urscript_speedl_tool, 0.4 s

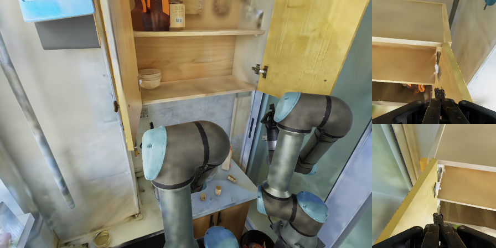R 431 362 831, -4 -78 62, -99 -3 -10, 1. L -139 361 634, -27 -70 66, -95 8 -30, 0. Camera 1055, 0 49 87, 100 0 0

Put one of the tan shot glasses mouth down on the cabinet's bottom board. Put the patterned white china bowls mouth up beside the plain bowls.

speedl(in_tool([0.033, 0.046, -0.024, 0.02, 0.10, 0.01]), a=5) # right
rq_move(255) # right
speedl(in_tool([0.040, -0.005, -0.009, -0.05, 0.16, -0.10]), a=5) # left
rq_move(255) # left
